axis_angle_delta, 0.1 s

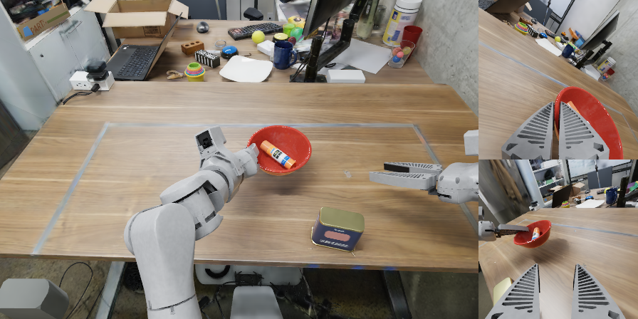R 575 -67 133, 55 67 -49, 63 -72 -28, 66. L 668 233 108, 84 -28 -47, 2 -84 54, 9. Camera 145 244 632, 68 2 -73, 2 -100 -1

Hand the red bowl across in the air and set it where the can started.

right position: -4.4 -0.7 -1.6; rotation: -0.10 -0.40 0.91 13.8; gripper: 8.2
left position: -3.1 6.3 -0.3; rotation: 0.44 0.23 -0.87 2.4; gripper: 0.0
